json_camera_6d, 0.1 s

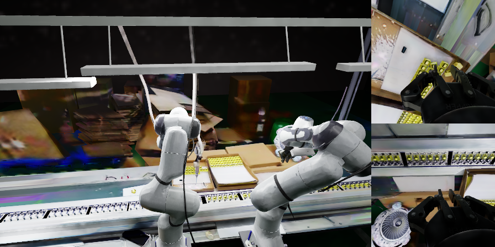R 640 240 1348, -3 78 62, -99 5 -11, 24. L -65 302 1570, 3 88 48, -55 -38 74, 40. Camera 1124, 0 -92 -40
{"right": {"position": [0.640, 0.240, 1.348], "rotation": [0.119, 0.620, -0.776, -0.992, 0.047, -0.115], "gripper": 0.024}, "left": {"position": [-0.065, 0.302, 1.570], "rotation": [-0.833, 0.289, -0.473, -0.553, -0.384, 0.739], "gripper": 0.040}}

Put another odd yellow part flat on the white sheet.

{"right": {"position": [0.640, 0.240, 1.347], "rotation": [0.120, 0.619, -0.777, -0.992, 0.047, -0.115], "gripper": 0.024}, "left": {"position": [-0.079, 0.286, 1.610], "rotation": [-0.969, 0.111, -0.223, -0.248, -0.498, 0.831], "gripper": 0.040}}
